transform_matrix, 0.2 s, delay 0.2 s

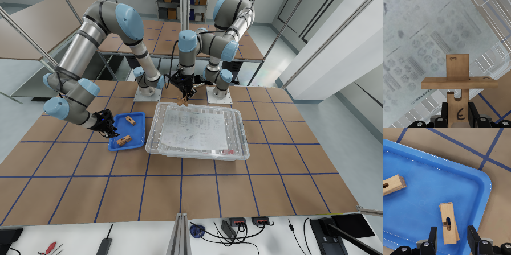R 542 -435 171, -15 14 -98, 87 49 -6, 42. L 362 15 319, 0 0 -100, -66 -75 0, 28. Camera 870 7 819, -49 7 -87, 2 100 6
right matrix: -0.472 0.868 -0.153 0.542 0.859 0.492 0.143 -0.435 0.199 -0.064 -0.978 0.171; gripper: 0.042
left matrix: 0.748 -0.663 0.003 0.362 -0.663 -0.748 -0.001 0.015 0.003 -0.001 -1.000 0.319; gripper: 0.028

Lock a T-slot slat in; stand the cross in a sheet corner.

right matrix: -0.554 0.832 -0.002 0.553 0.832 0.554 0.001 -0.470 0.002 -0.001 -1.000 0.098; gripper: 0.043
left gripper: 0.000
